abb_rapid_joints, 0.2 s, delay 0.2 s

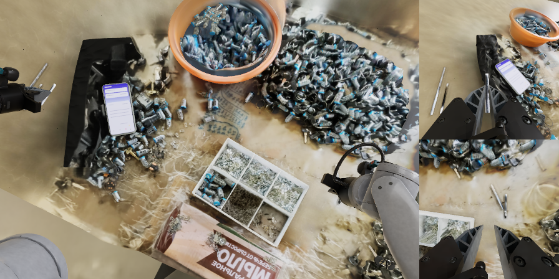R joints -25 -29 4 -97 136 45 -52, 424 -242 99, 14 8 -99, 1 -100 -8, 19. L joints 159 -28 -142 -92 -63 32 -29, 311 543 148, 61 -12 -78, -3 -99 13, 5. Camera 161 -11 953, 27 13 -95, 44 -90 0
T_ROB_R: MoveAbsJ [-24.7,-29.3,3.7,-96.8,135.6,45.1,-52.4], vmax, fine, tool0;
T_ROB_R: g_MoveTo 19.3;
T_ROB_L: MoveAbsJ [158.7,-27.8,-142.1,-92.0,-63.4,31.8,-28.6], vmax, fine, tool0;
T_ROB_L: g_MoveTo 5.1;

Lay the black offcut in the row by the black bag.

T_ROB_R: MoveAbsJ [-23.2,-30.0,-2.8,-90.3,128.8,46.6,-46.1], vmax, fine, tool0;
T_ROB_R: g_MoveTo 20.4;
T_ROB_L: MoveAbsJ [149.2,-23.8,-122.1,-79.8,-61.2,17.3,-21.4], vmax, fine, tool0;
T_ROB_L: g_MoveTo 0.0;
